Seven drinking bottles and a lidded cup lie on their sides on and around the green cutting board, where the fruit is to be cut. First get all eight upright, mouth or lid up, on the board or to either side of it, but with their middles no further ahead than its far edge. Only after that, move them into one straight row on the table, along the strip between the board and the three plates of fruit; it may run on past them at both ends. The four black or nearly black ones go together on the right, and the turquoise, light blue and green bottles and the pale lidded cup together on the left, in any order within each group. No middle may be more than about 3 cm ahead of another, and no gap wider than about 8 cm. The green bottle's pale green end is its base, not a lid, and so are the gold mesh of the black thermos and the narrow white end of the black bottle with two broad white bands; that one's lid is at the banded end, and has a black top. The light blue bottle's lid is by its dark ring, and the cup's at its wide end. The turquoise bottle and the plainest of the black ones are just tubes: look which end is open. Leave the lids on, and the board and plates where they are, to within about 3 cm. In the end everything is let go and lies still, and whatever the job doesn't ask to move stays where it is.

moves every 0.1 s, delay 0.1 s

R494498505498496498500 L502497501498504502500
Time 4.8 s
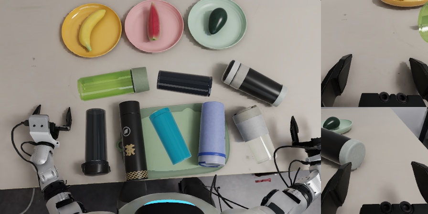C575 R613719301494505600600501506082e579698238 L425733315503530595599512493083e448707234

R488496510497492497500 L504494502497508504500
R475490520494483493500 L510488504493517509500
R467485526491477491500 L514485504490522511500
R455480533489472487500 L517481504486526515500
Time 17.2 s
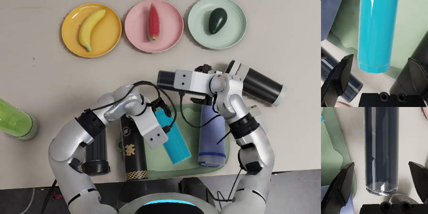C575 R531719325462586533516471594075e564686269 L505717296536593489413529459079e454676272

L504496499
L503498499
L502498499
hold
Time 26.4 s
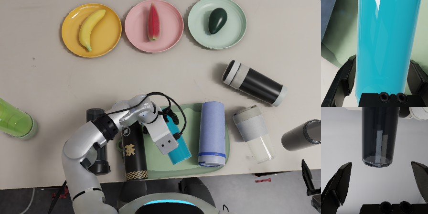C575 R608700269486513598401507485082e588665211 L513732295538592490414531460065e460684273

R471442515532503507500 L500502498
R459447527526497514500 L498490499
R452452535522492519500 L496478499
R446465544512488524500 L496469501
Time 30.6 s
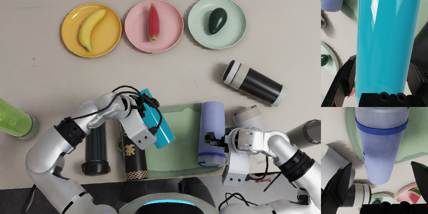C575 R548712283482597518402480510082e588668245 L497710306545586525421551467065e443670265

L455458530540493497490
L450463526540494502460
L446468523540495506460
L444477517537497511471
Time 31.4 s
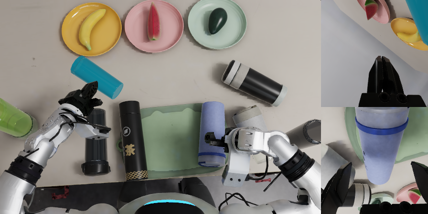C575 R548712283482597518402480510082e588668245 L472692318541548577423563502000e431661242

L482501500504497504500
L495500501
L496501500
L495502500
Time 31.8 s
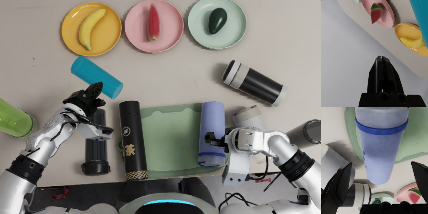C575 R548712283482597518402480510082e588668245 L469692318539546580422562502000e431661242

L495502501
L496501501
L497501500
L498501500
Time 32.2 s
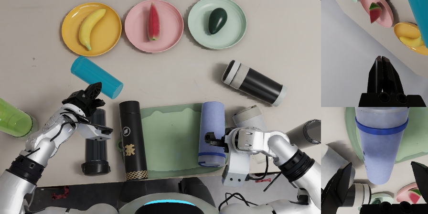C575 R548712283482597518402480510082e588668245 L468692318538547580421561502000e431661242

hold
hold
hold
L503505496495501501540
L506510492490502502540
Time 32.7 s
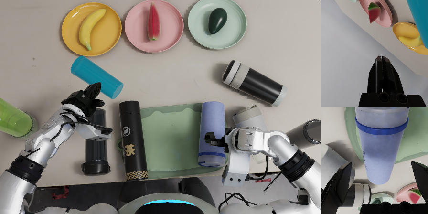C575 R548712283482597518402480510082e588668245 L468693318537548580420560501005e431661242

L513520482480505504540
L518528475473507505540
L520533467467509506539
L518536462464510508525
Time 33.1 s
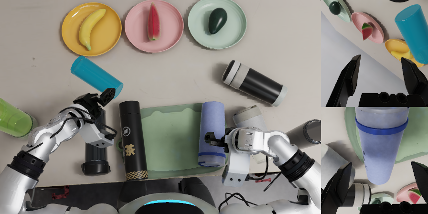C575 R548712283482597518402480510082e588668245 L473700312538569561416553492073e433663247

L518536457463513508500
L516534456463514509496
L514530458466515508500
L511525461469514508500
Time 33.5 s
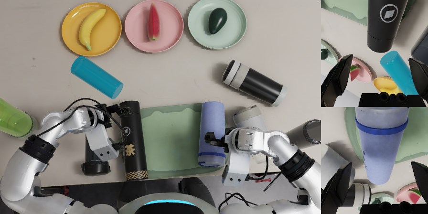C575 R548712283482597518402480510082e588668245 L479712298535591521409538487078e436666255

L507518470477510506500
L506512477483508504500
L502506488491504502500
L502502493495503500500
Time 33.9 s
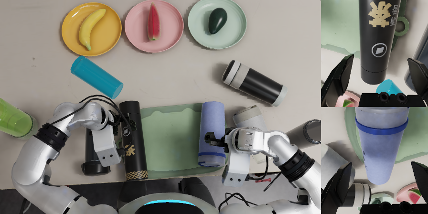C575 R548712283482597518402480510082e588668245 L480716291530595499405530489078e439668260

L502500497
L503499498
L503499498
L503499498
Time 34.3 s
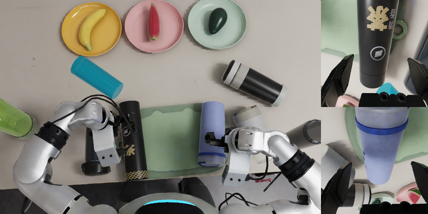C575 R548712283482597518402480510082e588668245 L480717290530595496405529489078e440668261

L502500498
hold
hold
hold
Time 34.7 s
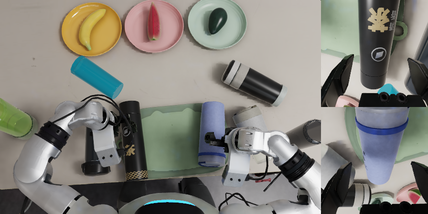C575 R548712283482597518402480510082e588668245 L481717290530595496405530489078e440668261

hold
L503508500
L506517500
L506524501
L505525502
L505525503
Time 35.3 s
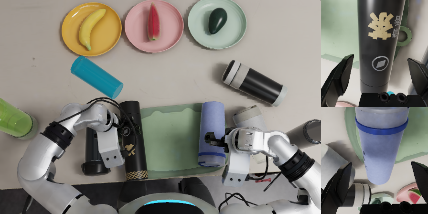C575 R548712283482597518402480510082e588668245 L483724289531595494405530490078e441672262

L505524503
L505522503
L504520502
L501513502
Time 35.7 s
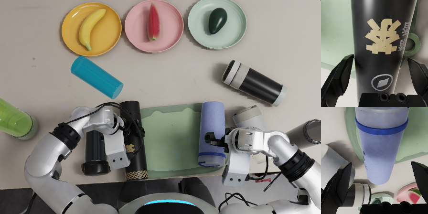C575 R548712283482597518402480510082e588668245 L486731289531595494405531490078e442675263

L499506502
L498503501501499501460
L498502500501499501460
L496503500500499502460
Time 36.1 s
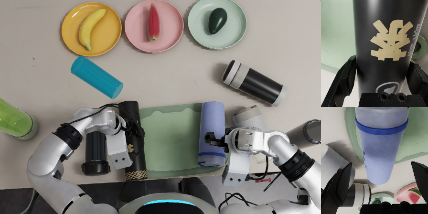C575 R548712283482597518402480510082e588668245 L487732289532595496406532489063e443677264

L496503499500500502460
L497502500500500502460
L498502499500500501460
L496490500
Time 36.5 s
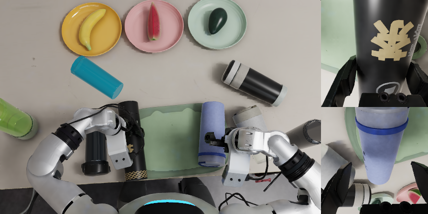C575 R548712283482597518402480510082e588668245 L487732289532595496406532489063e443676263

L495478500
L497469499
L506463499500501496490
L506475500500501496490
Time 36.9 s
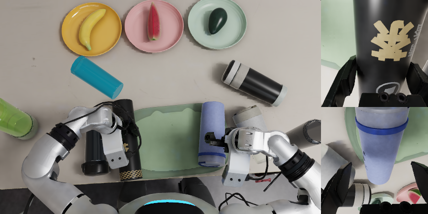C575 R548712283482597518402480510082e588668245 L483725289527596496404526488064e441673263

L507485500500500496490
L507493500500500496490
L506494502501500497490
L505494502501500497490
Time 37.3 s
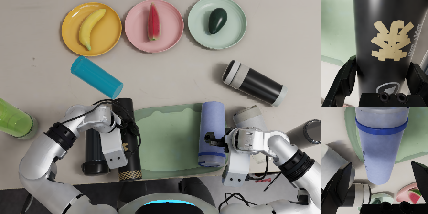C575 R548712283482597518402480510082e588668245 L483723289528596495404527488064e441671262

L505494502501500497490
L505494502
L504496502
L502498501
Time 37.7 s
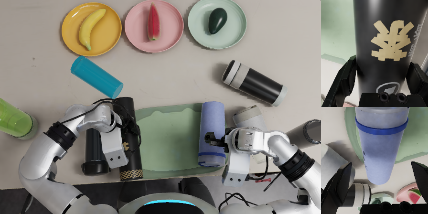C575 R548712283482597518402480510082e588668245 L484722289530595496405529488063e441671262

hold
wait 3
L508497504505500498490
L516494509510501496490
L529489517520502493490
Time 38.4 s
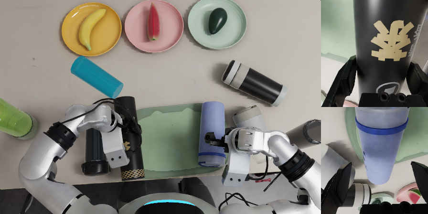C575 R548712283482597518402480510082e588668245 L486721290532595498406532490063e441671262

L536486522527502491490
L544481525532505487490
L545478528535507485490
L543476527535511483490
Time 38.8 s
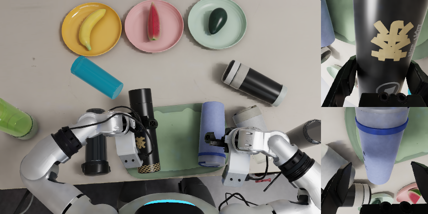C575 R548712283482597518402480510082e588668245 L501715297547584527412546509064e442673263

L540475526535512483490
L535474523535515483490
L532474521535516484490
L527476518534519485490
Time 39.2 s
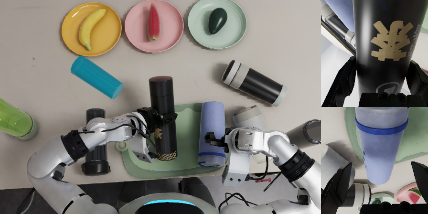C575 R548712283482597518402480510082e588668245 L513709303566562543425554538063e443677264

L525478516533520486490
L520483512533522488490e508517501
L517485508533523490490e509516502
L513488504533524492490
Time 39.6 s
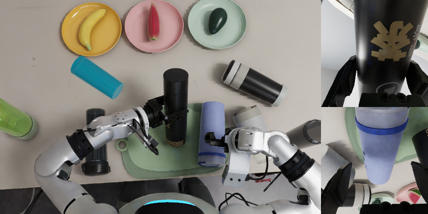C575 R548712283482597518402480510082e588668245 L522704307586533539449546572063e445682264

L510488503534524493490
L508493500532522496490
L506497497529520498490
L504501496523515499490e509496509
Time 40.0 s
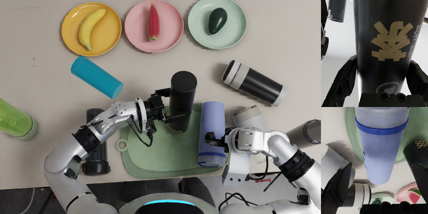C575 R548712283482597518402480510082e588668245 L525702308597515520477516596063e449686266

L503505497518512499490
L503512497511507499490
L502516498507504499490
L501510499505502499490
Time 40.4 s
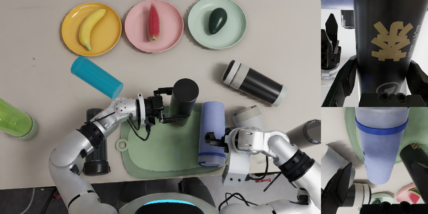C575 R548712283482597518402480510082e588668245 L526704307599510512488501599064e452686268

L500509499
L500508498
L500508498
L500508498
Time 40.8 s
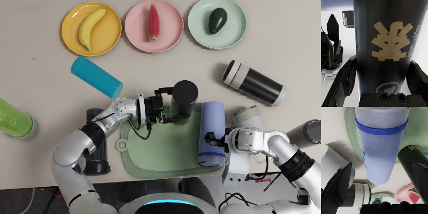C575 R548712283482597518402480510082e588668245 L526704307599508511489499599064e453686268

L500507499
L500507499
L500507499
R498510502 L497506501499499502520
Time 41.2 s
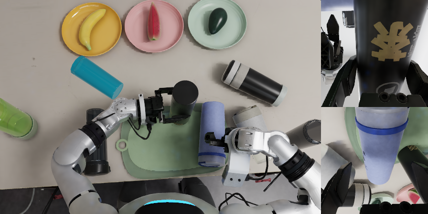C575 R548712283482597518402480510082e588669246 L526704307599508511489499599063e453686268

R496520505 L494506503499500502520
R496528507 L495505503499500502517
R499530508 L498499502
R498529507 L490495499e494489501
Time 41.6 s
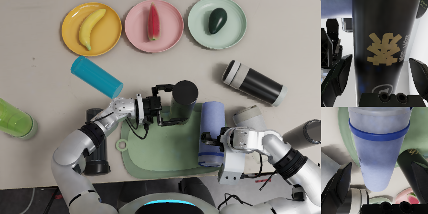C575 R545718284481596518403479509082e587673247 L525707308599512512488500599082e452686268

R499529506 L480494497e488485498
R499526505 L466494494
R499524504 L462494491498501498500
R500515502 L468494494495499499500
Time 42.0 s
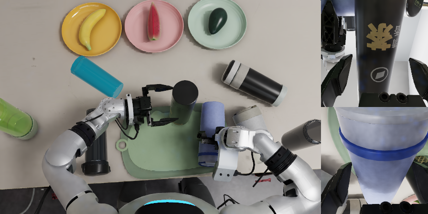C575 R544727286481597518403479510082e585679249 L516706308598513513487500599082e448682267

R501508500 L478496497492496501500
R502503500500500500460 L485499499485492505500e488478494
R501502499500500500460 L485501501479488508500e489473494
R501502499500500500460 L484506499473484511500
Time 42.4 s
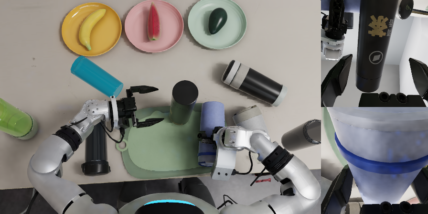C575 R544729287482597519403480510073e585681249 L507704308597519518480510598082e443676263

R501502498499500500460 L481512498469481513500
R500502498499500500460 L477511496470479516500
R500502498 L475512494471478517500
R502489498 L471512489473478518500
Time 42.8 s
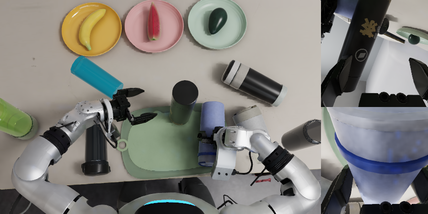C575 R544729287481596519403479510073e585680249 L498706308583546532450535579082e439665259

R502477497 L468513487473477519500
R501468497 L463511483474477519500
R495464500502499502490 L461511478473478520500
R496475501 L457511473473478520500
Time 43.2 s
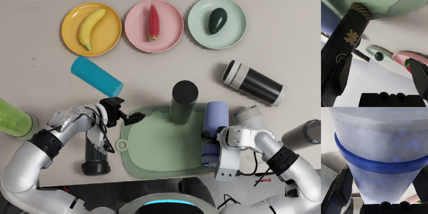C575 R546722286484597517402482511073e586677249 L485709304558574534423538551082e437658256

R496486501 L456511470473478521500
R497493502 L452511468473478520496
R498494503 L452511467473479520500
R497494503 L454512467474481518500
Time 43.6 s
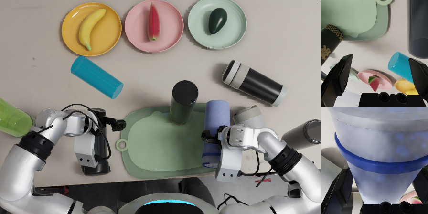C575 R546720285483597517402482511073e586675249 L471711295532592523406527523080e437655253

R497494503e500492502 L458512467475482516500
R498495503e501492501 L468511474480486511500
L477509481485490508500e499505502
R498501498 L488506490492494504500e499506501
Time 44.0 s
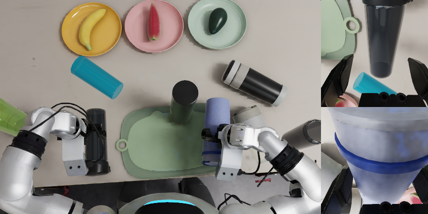C575 R545719286483597519402481510073e586673249 L457715285510599500401510498079e437654253

L496502497497497501500
L501499502
hold
hold
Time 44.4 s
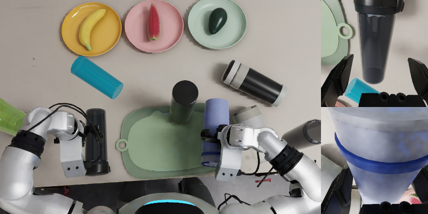C575 R545719286482597518402480510073e586673249 L456715284509600497400509497079e437655253

hold
hold
hold
hold
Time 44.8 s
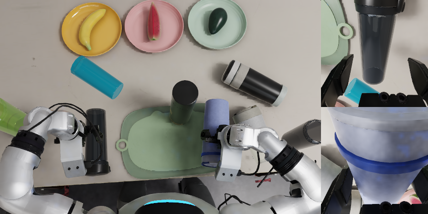C575 R545719286482597518402480510073e587673249 L456716284509600497401509496079e437655253

hold
R497499498497503504490
R493497495495506507490
R487495490490513514490
R484493487486518518490
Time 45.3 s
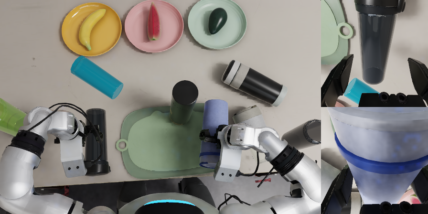C575 R544718285478596515404476515073e587673249 L456716284509600497401509495079e437655253

R478490484482521522490
R476488484480523523490
R474487483479524524490
R473487484478524524490
